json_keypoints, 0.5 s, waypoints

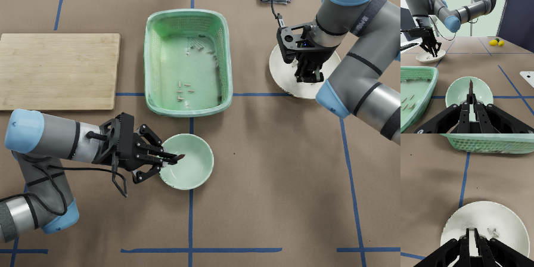R 636 -299 31, -2 2 -100, 99 16 -2, 16. L 393 39 79, -2 -82 -58, -100 2 0, 11. Camera 189 -18 796, 35 -1 -94, -1 -100 1
{"right": {"points": [639.3, -301.8, 150.7, 618.6, -301.9, 31.2, 654.1, -296.3, 30.4]}, "left": {"points": [395.3, 136.7, 147.7, 378.1, 38.8, 78.8, 408.7, 38.3, 78.6]}}

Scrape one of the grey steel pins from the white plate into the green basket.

{"right": {"points": [538.4, -243.9, 237.3, 527.1, -219.2, 120.0, 547.4, -217.7, 120.1]}, "left": {"points": [395.4, 136.8, 148.0, 383.4, 38.8, 79.0, 403.7, 38.5, 78.9]}}
